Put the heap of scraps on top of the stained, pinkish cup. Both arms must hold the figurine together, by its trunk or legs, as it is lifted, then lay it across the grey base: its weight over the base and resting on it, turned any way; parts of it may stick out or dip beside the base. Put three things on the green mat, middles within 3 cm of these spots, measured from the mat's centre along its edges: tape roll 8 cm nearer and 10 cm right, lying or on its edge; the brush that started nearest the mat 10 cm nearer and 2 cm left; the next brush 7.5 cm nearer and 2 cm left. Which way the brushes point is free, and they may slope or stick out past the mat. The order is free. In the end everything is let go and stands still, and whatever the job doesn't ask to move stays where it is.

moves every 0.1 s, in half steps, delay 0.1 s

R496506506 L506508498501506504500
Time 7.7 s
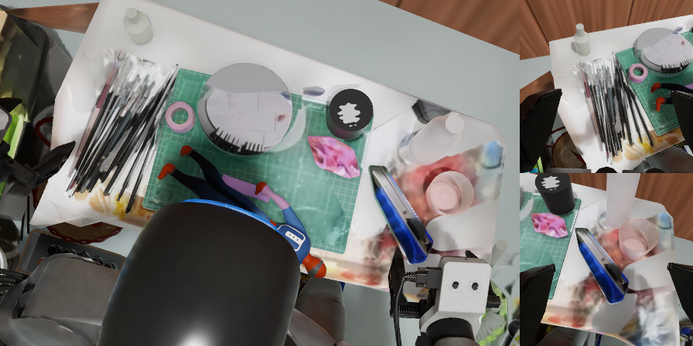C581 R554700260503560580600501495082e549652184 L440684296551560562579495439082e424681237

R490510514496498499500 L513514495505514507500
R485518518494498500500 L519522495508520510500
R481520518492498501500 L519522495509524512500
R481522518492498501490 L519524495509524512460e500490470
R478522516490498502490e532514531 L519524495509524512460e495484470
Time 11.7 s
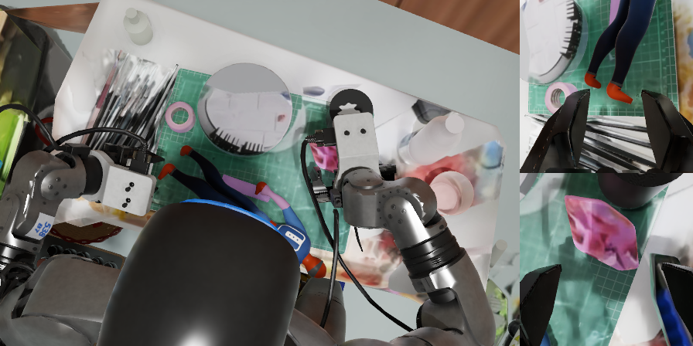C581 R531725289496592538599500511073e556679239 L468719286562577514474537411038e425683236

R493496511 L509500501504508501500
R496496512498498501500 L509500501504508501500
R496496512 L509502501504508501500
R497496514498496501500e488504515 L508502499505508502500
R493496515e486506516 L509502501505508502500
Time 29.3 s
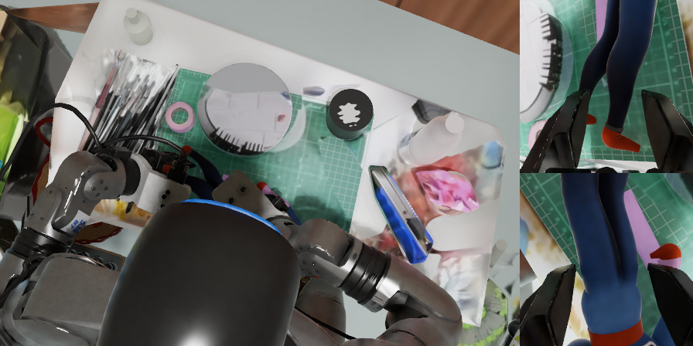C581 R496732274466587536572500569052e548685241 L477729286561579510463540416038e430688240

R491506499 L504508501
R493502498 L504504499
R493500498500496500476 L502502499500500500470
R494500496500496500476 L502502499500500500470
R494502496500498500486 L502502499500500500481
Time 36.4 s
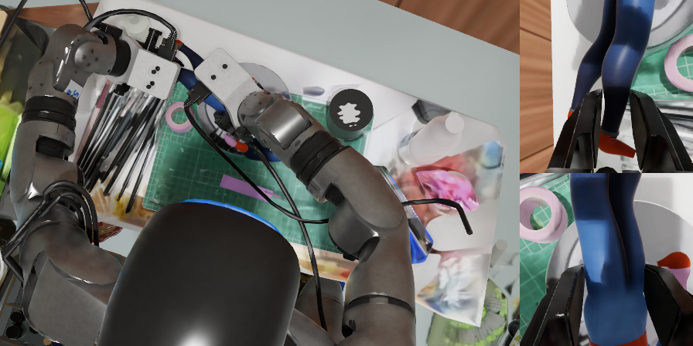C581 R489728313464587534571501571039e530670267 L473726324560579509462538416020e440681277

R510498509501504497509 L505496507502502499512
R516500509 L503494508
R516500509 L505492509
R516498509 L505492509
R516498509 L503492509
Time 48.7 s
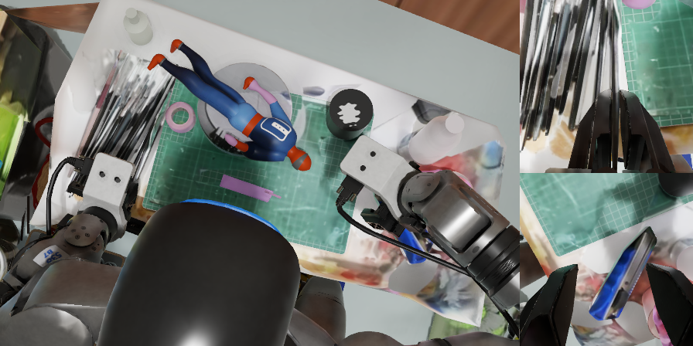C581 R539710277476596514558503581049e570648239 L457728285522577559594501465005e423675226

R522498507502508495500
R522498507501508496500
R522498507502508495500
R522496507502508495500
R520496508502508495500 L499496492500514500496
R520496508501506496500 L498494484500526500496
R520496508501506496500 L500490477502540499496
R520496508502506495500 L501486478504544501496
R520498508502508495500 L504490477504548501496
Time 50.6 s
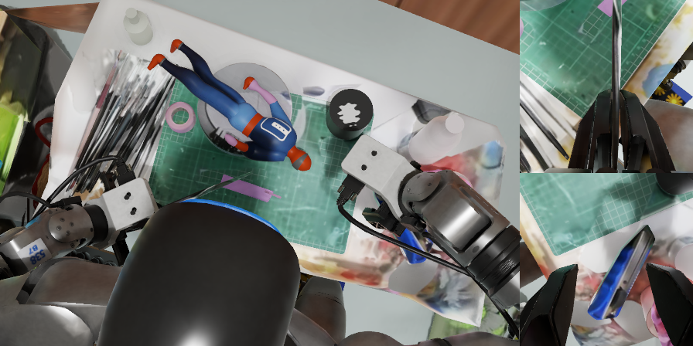C581 R540710277477596514559502581049e570648239 L469727275562576520531500405005e414665240

R519496506501506496500 L524518496498542505496
R519496506502506495500 L521518499498540505496
R520496508502508495500 L519520499498540505496
R520496508502508495500 L518520502498542505496
R522496507502508495500 L518518504499542504496
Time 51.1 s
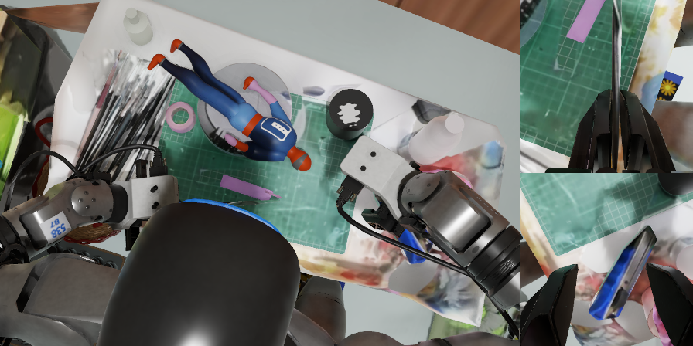C581 R539710277477596514558502581049e570648239 L475729275565576502504500400005e416670249

R520496508501508496500 L517518505499538504496
R520496508501508496500 L515518505499534504496
R520496508501506496500 L506520504499524504496
R521496510502506495500 L499522504499516504496
R521496510502506495500 L495522504501508504496
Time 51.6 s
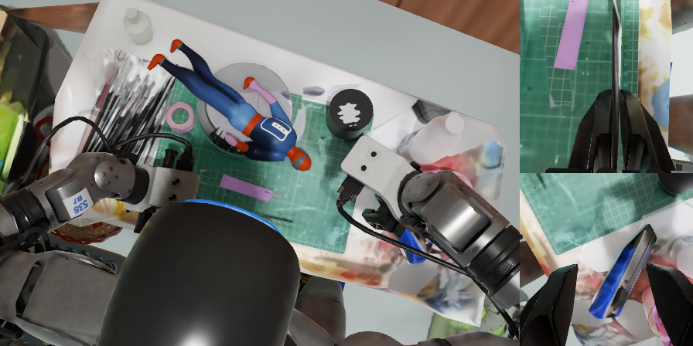C581 R539710277477596514559503581049e570648239 L480731276563576486479499402005e420675256

R521496510502508495500 L496518506
R521496510503508497500 L494512506
R521496510503508497500 L497506510
R520496508502508495500 L497502510503500501514
R522498507502508495500 L497500510503500501511
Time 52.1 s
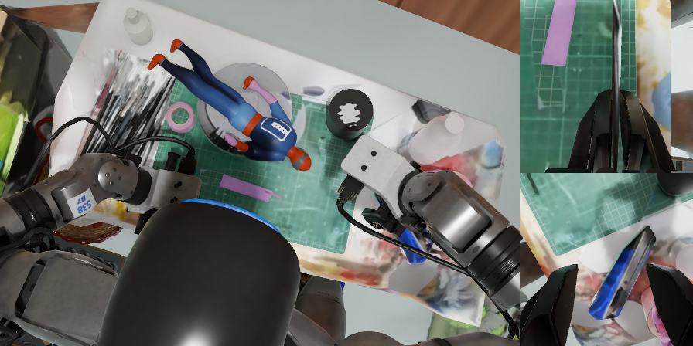C581 R539710277476596514559502581049e570648239 L480734275562576484477498403006e421677256

R522498507502508495500 L495500510503500501508
R518496508501506496500 L497500510
R520496508501506496500 L495500510
R520496508502506495500 L495500510
R522498507502508495500 L497500510
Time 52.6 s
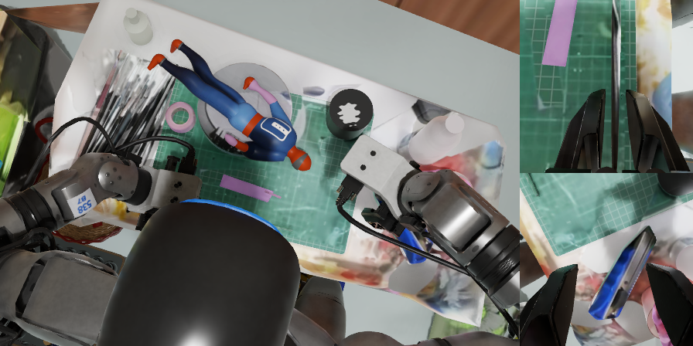C581 R539710277476596514558503581049e570648239 L480734275563576484477498403015e421677256

R522498507502508495500 L495500510
R520498508502508495500 L493492511
R520498508502508495500 L490482512
R519498506501508496500 L481476513503488503500
R519498506501506496500 L478474515503478501500
R519496506501506496500 L475478518503464501500e481480464
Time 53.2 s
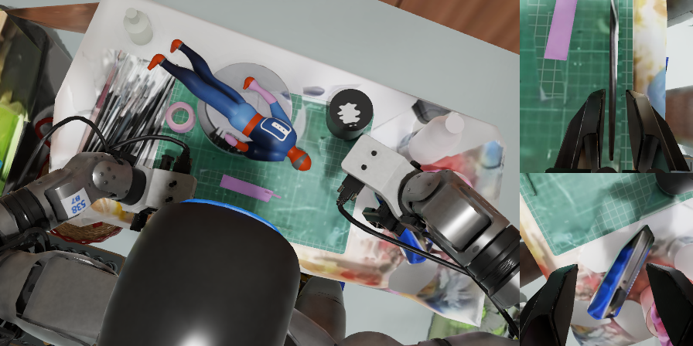C581 R540710277477596514559502581049e570648239 L477732275562577485480497402015e420674255

R519496506501506496500 L475480524504456499500e483484459
R520496508502508495500 L474482527506452498500
R520496508502508495500 L472484529506452500500
R520496508502508495500 L472486529506452500500
R519496506501506497500 L472488527506452500500
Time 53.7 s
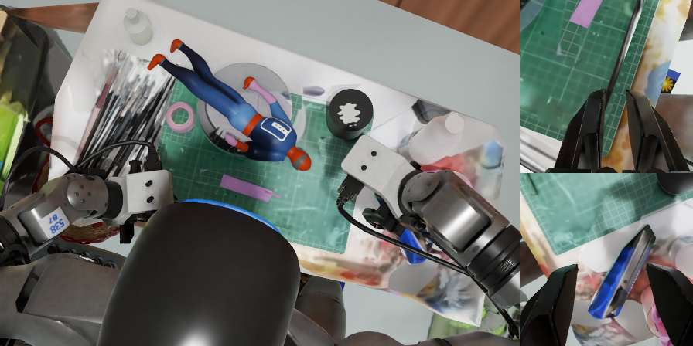C581 R540710277477596514559502581049e570648239 L472730277563578505512497401015e416670246

R520496508503506497500 L469492526504452501500
R520496508502506495500 L468494524504452501500
R522498507502508495500 L468496522504452501500
R522498507501508496500 L468496518503454501500
R520498508501508496500 L478498515503470501500
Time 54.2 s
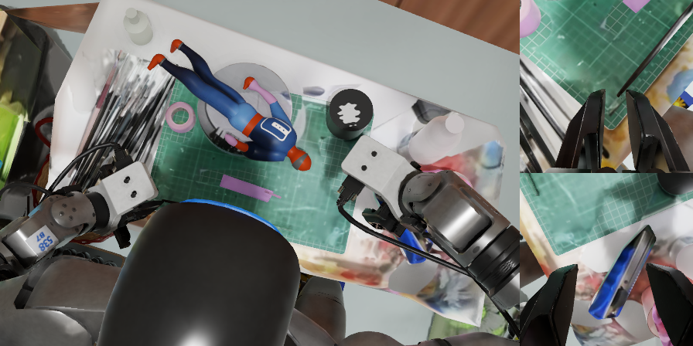C581 R539710277476596514559503581049e570648239 L466729280557577529547499412015e416669237

R520498508502508495500 L479498514503472501500e511508471
R520496508502506495500 L477500513503470501500
R520496508502506495500 L476502509501470502500
R519496506501506496500 L476502509501474504500
R520496508502508495500 L477502508501474502500
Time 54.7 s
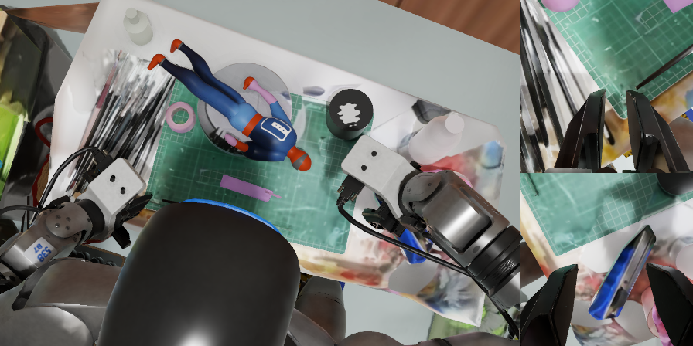C581 R539710277477596514559502581049e570648239 L461729282548577541566499425015e418671231

R520496508502508495500 L479500506501474502500
R520496508502508495500 L481500505501478502500
R519496506501506496500 L482502504501480502500
R520496508501506496500 L483502506500482500500
R517498506501506497500 L484502504498482501500
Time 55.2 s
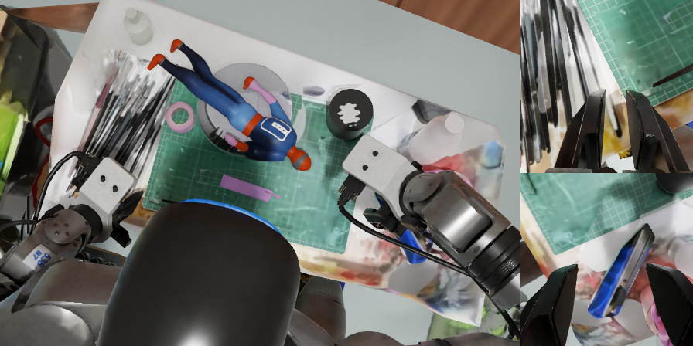C581 R540710277477596514559502581049e570648239 L458729283540577549578500437015e420672227

R515498507503506497500 L486502503498484501500
R515498507503504497500 L487502500499486503500
R513498506502504495500 L487502500501488502500
R513498506502504495500 L489500500501490502500
R513498506 L490500502500490500500
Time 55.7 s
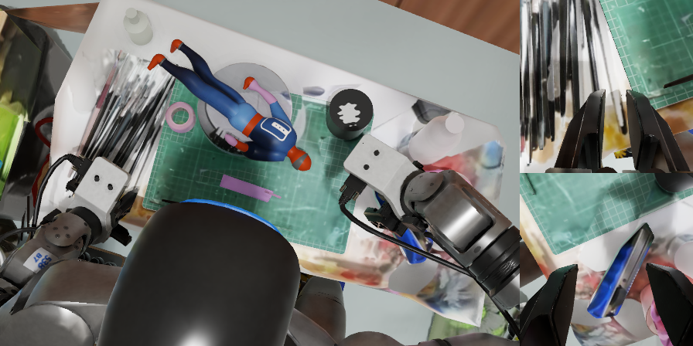C581 R540710277478596515560502580049e570648239 L456729283534577553584500446015e422673225

R511496507 L489500504500488500500
R511496507 L488502502500488500500
R513496506 L487502500500488500500
R513496506 L487502500501488502500
R513496506 L488500502501486502500
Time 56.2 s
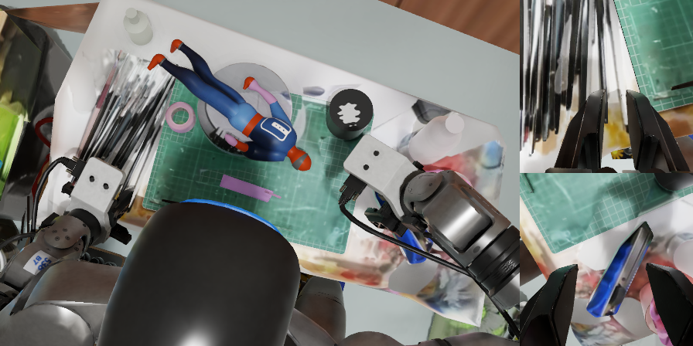C581 R541710277478597515560501580049e570648239 L454730284530577556588500453015e423673223

R511496507 L488500502499488503500
R511496507 L488500502498488501500
R513496506 L492502501500492500500
R511496507 L496500501
R511496507
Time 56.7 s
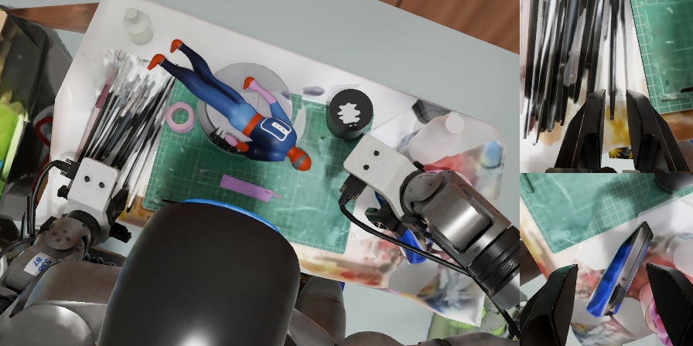C581 R541710277478597515560501580049e570648239 L453729284525577558592500460015e425674222

R511496507 L496502499
R511496507 L496502499
R511496507
R510498505 L496502499
R508500504 L495502498
R505500502 L497502499
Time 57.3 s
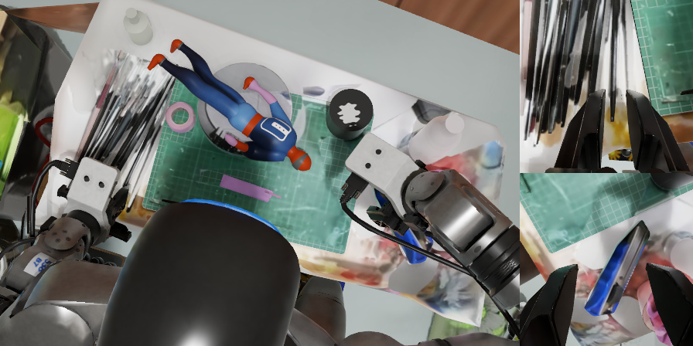C581 R541710277479597515560501580049e570648239 L452729284525577559592500461015e425674221

R504500501
hold
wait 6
L500506506500502500500
L502512512500504500500
L504520516
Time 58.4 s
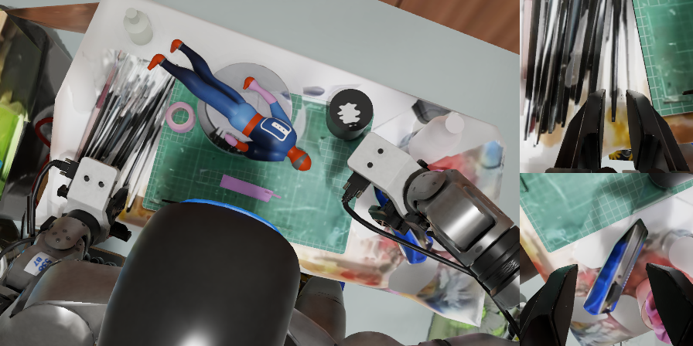C581 R542710278479597516561500579049e570648238 L452730285525577558592500461015e425675222

L505522513
L503516509499502503500
L503514508
L503514508
L499512504
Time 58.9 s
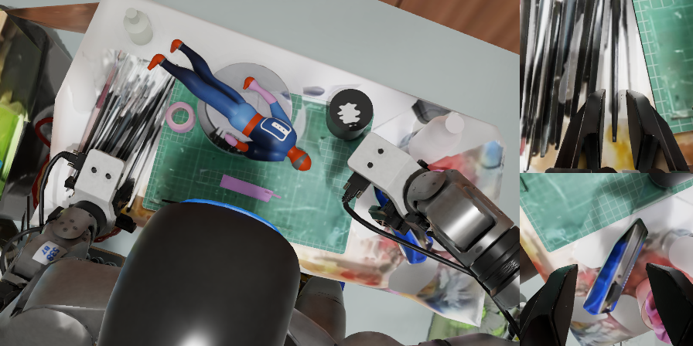C581 R542710278479597516561500579049e570648238 L454734288526577558591500459015e425678225

L501510502
L501508504
L501506504
hold
L497502499500500500485
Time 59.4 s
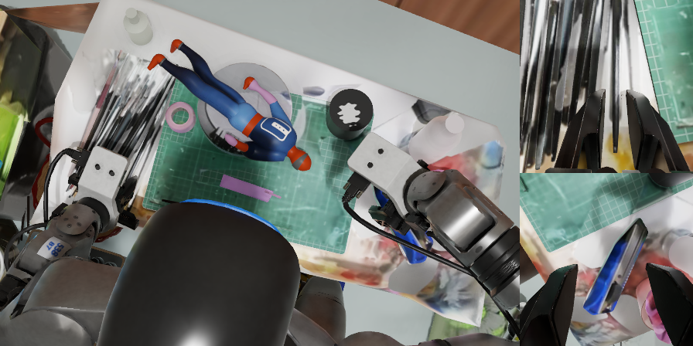C581 R542710278479597516561500579049e570648238 L454735289526577558591500459015e426679227

L497502499498500501485
L499502498498500501494
L499502496
L499502496
hold
L499498496
L498494494
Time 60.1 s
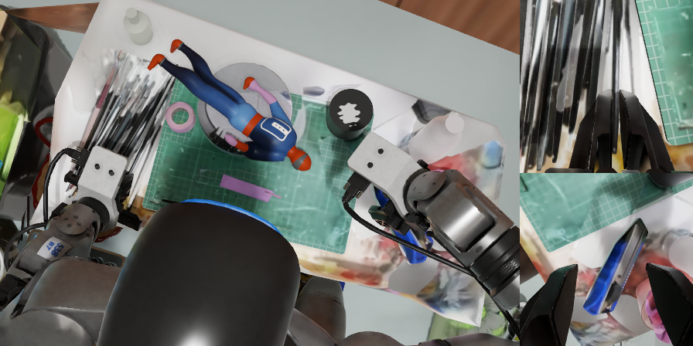C581 R542710278479597516561500579049e570648238 L454735289526577558591500459004e426679226

L497486492
L498480494
L499474498
L499472498
L499472496
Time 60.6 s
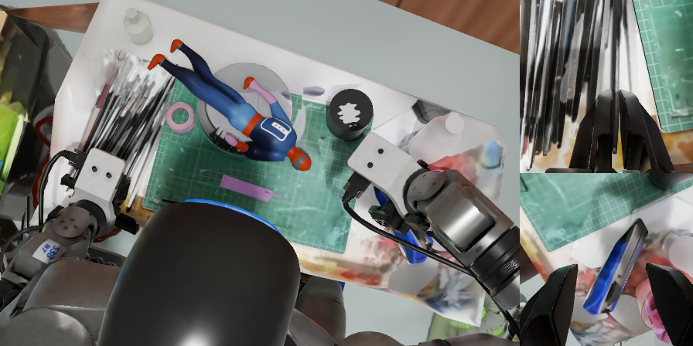C581 R542710278479597516561500579049e570648238 L453732287525578557591501458004e425678225

L499472496
L499480498
L501488502
L501494502
L501496502
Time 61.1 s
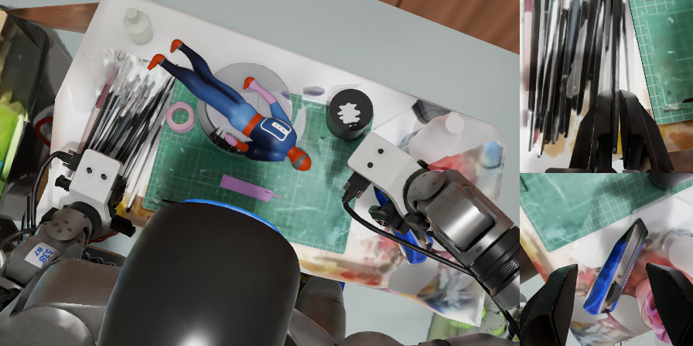C581 R542710278479597516561500579049e570648238 L453729286525578557591501459004e424675224

L501496502
L501496502
L501496502
L501496502
L501496502
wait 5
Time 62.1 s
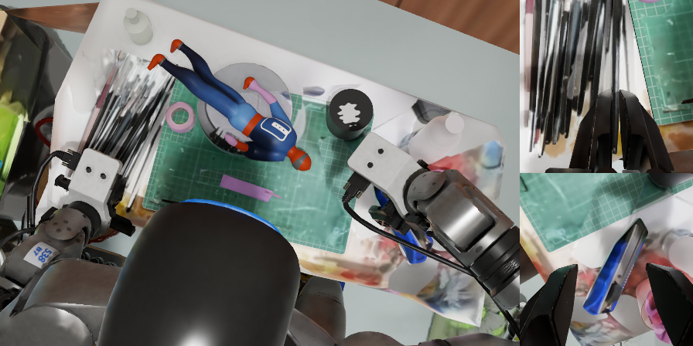C581 R542710278479597516561500579049e570648238 L453728287526578557591500459004e424675224

L501492496500512500496
L500486489500524500496
L503478486502536499496
L504472488504540499496
L504470488504542499496
L504470488504544499496
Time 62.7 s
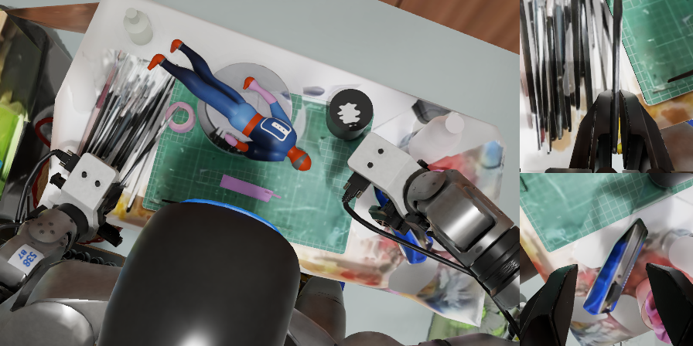C581 R542710278479597516561500579049e570648238 L453725283537578550581499441004e419668225

L505474490504546501496
L503476490504546501496
L505482492503544501496
L507486491503544501496
L511494494503544503496
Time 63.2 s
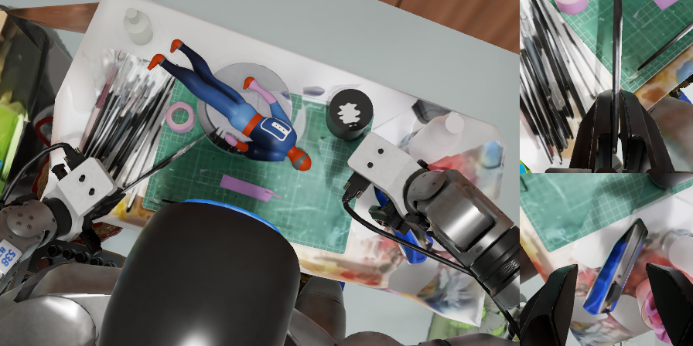C581 R542710278479597516561500579049e570648238 L455720280554577535556499417004e415660229

L513500495501544504496
L517508500501542502496
L521514499501538502496
L520520501501532502496
L520522501499528503496
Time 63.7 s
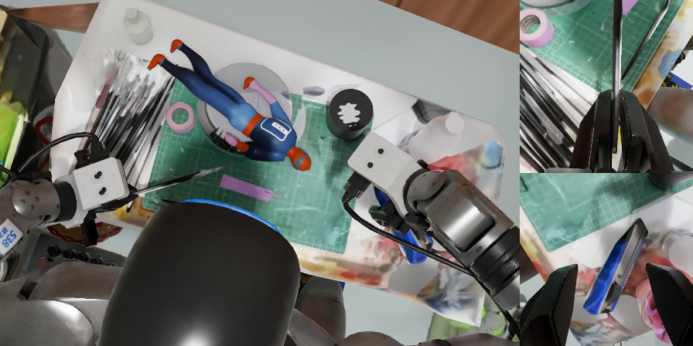C581 R542710278479597516561500579049e570648238 L460719279562576518527500404004e413660237

L520524501497524503496
L520524501497522503496
L517526500497520503496
L515526501498518505496
L516526503498518505496
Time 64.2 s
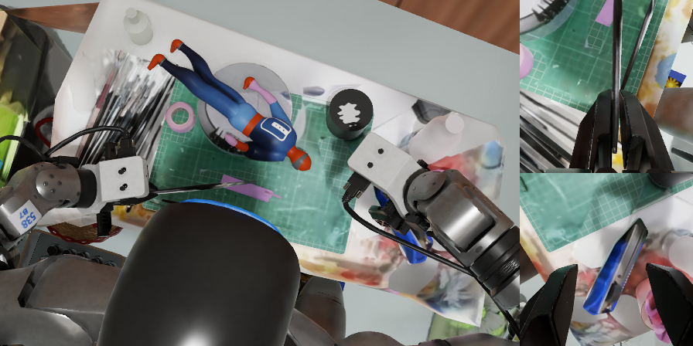C581 R542710278479597516561500579049e570648238 L467723280565576506509500400004e414665245

L518524502499518504496
L518526502499518504496
L518524502499518504496
L519524506499518504496
L519524506498518505496
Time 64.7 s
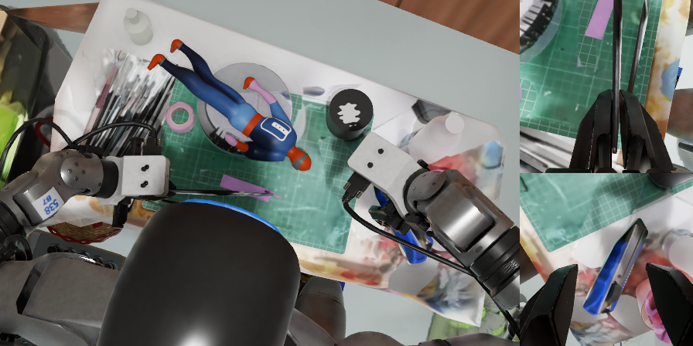C581 R542710278479597516561500579049e570648238 L472727281565576497495500400004e417671251

L519522506498520505496
L518522504499520504496
L517522505499518504496
L515520505501516502496
L508520505501510502496
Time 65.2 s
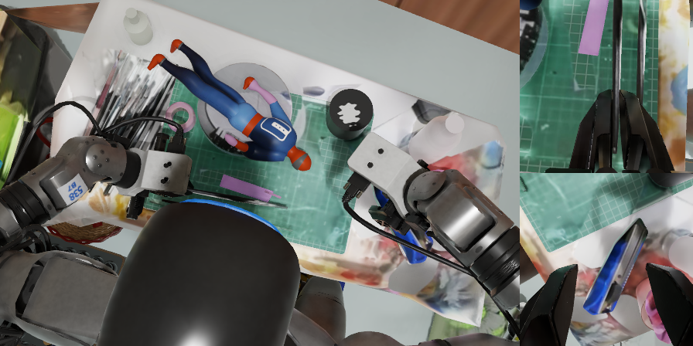C581 R542710278479597516561500579049e570648238 L478730282563576487481499402004e421676256

L502520506501506502496
L500518506
L498516507
L498510507
L499504509
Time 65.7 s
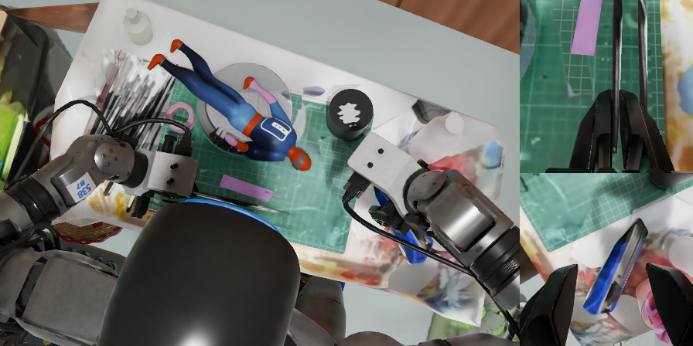C581 R542710278479597516561500579049e570648238 L479734281563576484477498403004e423679258

L500500511503502503514
L502500510503502501511
L499500509503500501508
L498502507
L499500509
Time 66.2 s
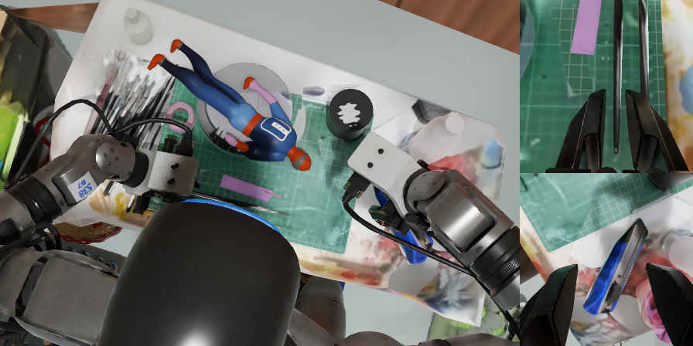C581 R542710278479597516561500579049e570648238 L479734281562576483477498403014e423679258

L499500509
L499500509
L499500509
L495492510
L493482509
L489476517
L491472522502496499500
L491478529502490499500
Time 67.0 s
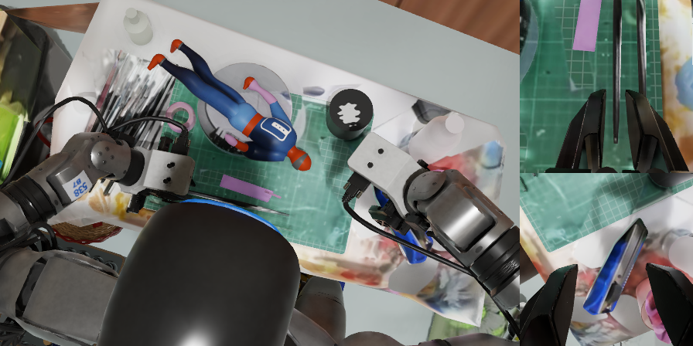C581 R542710278479597516561500579049e570648238 L477732282562577484477498403014e422677258

L491480533502488499500
L490484536502488499540
L488484538502488499540
L487486541502486499528e503504503
L485486542502486499510e503504503
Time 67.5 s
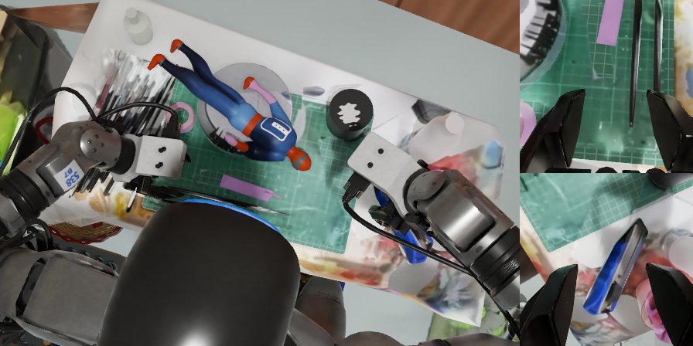C581 R542710278479597516561500579049e570648238 L475729287563577488484498401053e421676258

L486488543504486499500
L483490540502488499500
L485488542501486497500
L487488541501486497500
L487488541504486499500
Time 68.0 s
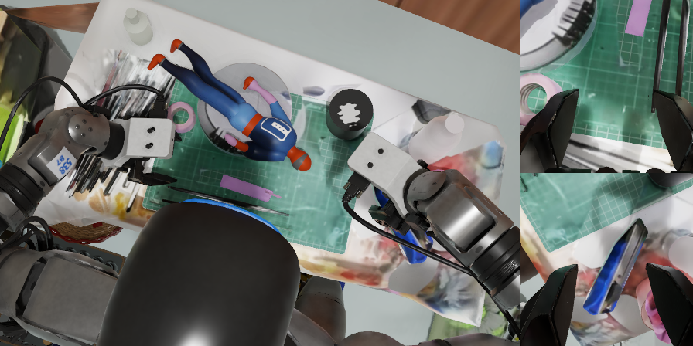C581 R542710278479597516561500579049e570648238 L472728293564576493492498400056e422676259

L487488541504488499500
L491490533502490499500
L491492533502492499500
L490492531502490499500
L490492531501490497500
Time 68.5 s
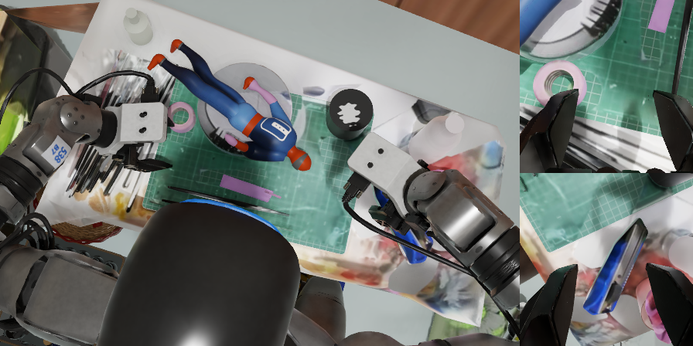C581 R542710278479597516561500579049e570648238 L470727298564576497498498400056e422676260

L493490528503490497500
L494490530503492497500
L494490530504492499500
L493490528504492499500
L494490525504492499500
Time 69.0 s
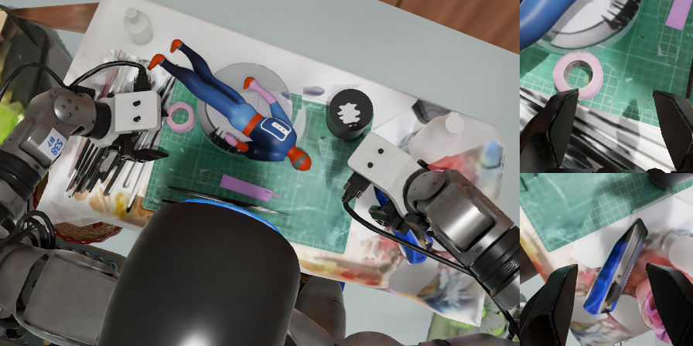C581 R542710278479597516561500579049e570648238 L469727301565576501503498400056e423676261

L494492525501492497500
L494492525501492497500
L496492523501494497500
L497490522504494499500
L497490522504494499500
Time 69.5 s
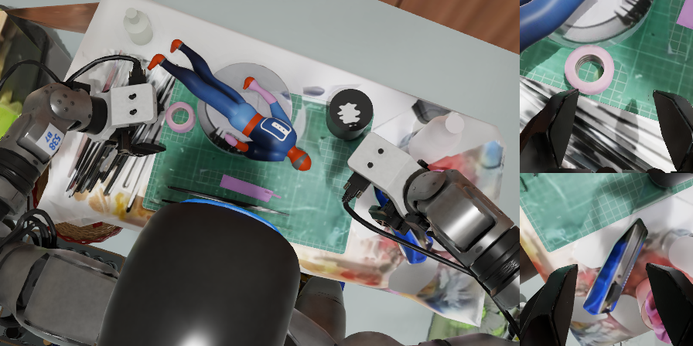C581 R542710278479597516561500579049e570648238 L467727304565576502507498400056e423677262

L499490520504496499500
L497490522503496497500
L497490522503494497500
L497490522503494497500
L497490522504494499500
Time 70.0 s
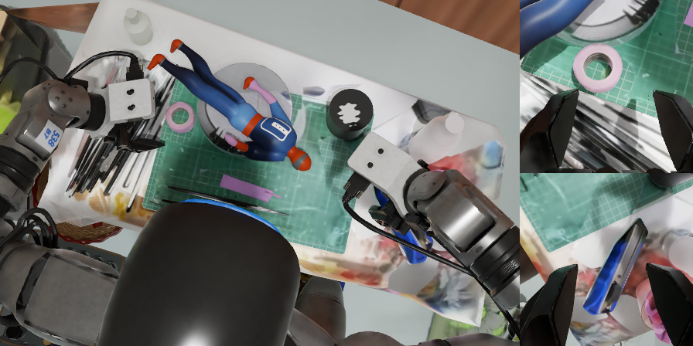C581 R542710278479597516561500579049e570648238 L467727305565576504509498400056e423677262

L497492522504494499500
L497492522504494499500
L497492522502494499500
L497490520504494499500
L498490518
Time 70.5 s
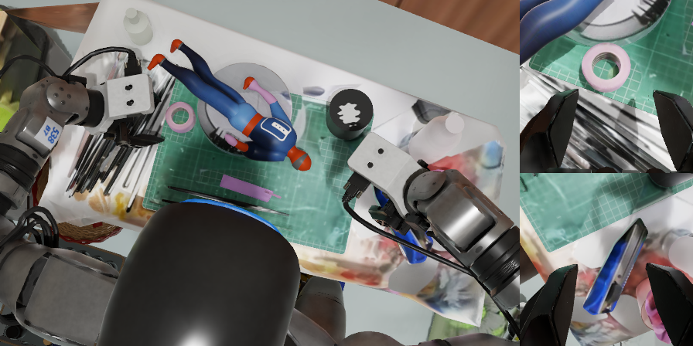C581 R542710278479597516561500579049e570648238 L466727307565576506511498401056e424677263

L499492515
L498492513
L498492513
L498490513
L498492513
L500492513
L500492513
L500492513
L500492513
L500492513
L500492513
L500492511
L498494507
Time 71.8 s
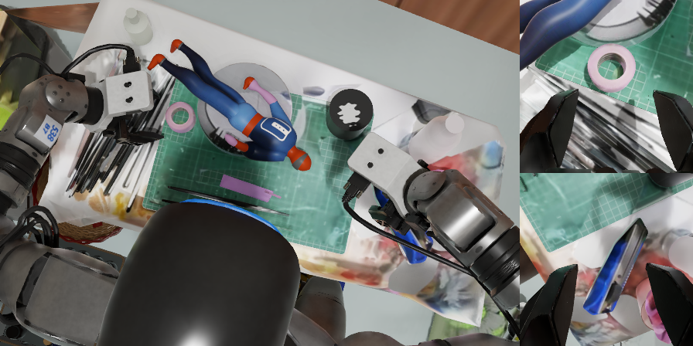C581 R542710278479597516561500579049e570648238 L466726308565576507512499401056e424677263

L499498504
hold
hold
hold
hold
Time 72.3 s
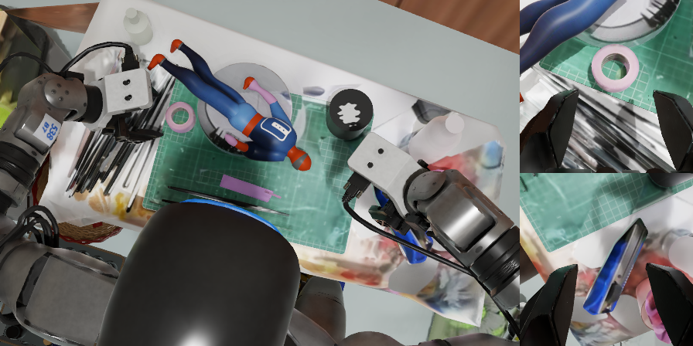C581 R542710278479597516561500579049e570648238 L466726309565575508513499401056e424677263

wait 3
L507504502
L515508501
L522516501
L522522501
L513518500
L508518499
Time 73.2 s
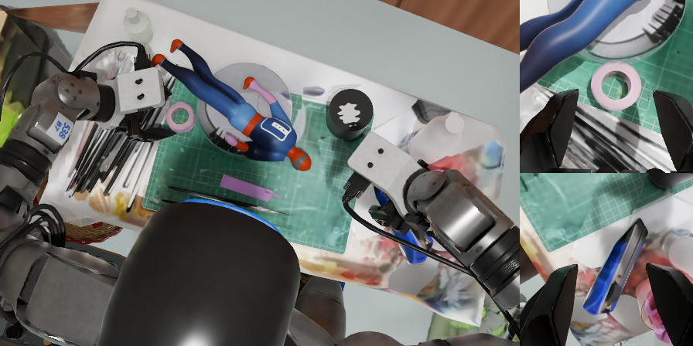C581 R542710278479597516561500579049e570648238 L471727309567574508512499401056e426679264

L509518501
L511518500
L509520501
L508518499
L506514500
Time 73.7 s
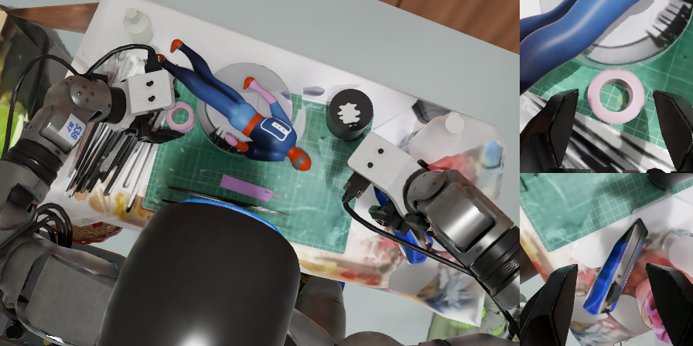C581 R542710278479597516561500579049e570648238 L473730310566574508513499401056e428681265

L504512501
L504510501
L502508499
L500506500
L500504500501502502474
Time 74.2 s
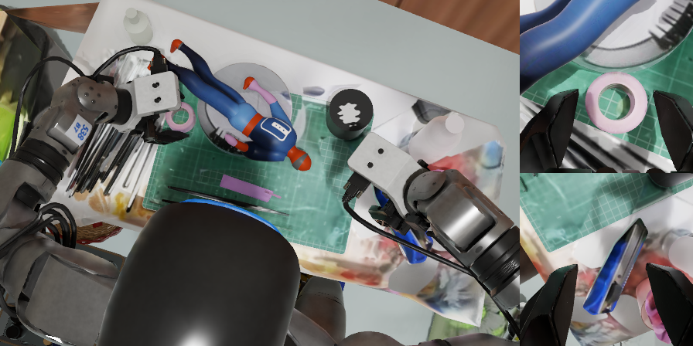C581 R542710278479597516561500579049e570648238 L475732310566575508513499401056e430682266

L500502500501502502474
L499502498501502502484
L499502498501502502488
L499502498501500502488
L499502498501502502488
L499496498
L497490499
L495482498
